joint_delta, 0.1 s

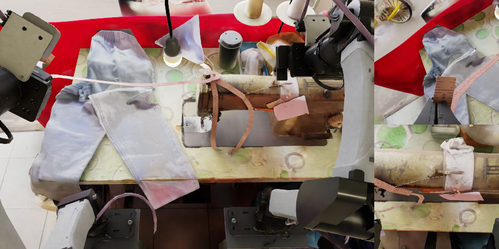R joints -12 76 90 -80 -7 -12, 275 -260 360, 43 3 -90, 2 -100 -2, 90. L joints 19 53 101 -85 19 44, 173 224 496, 83 -5 -56, -34 -85 -42, 1. Camera -116 -2 835, 48 -2 -88, -2 -100 1

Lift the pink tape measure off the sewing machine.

L568506525505556517499
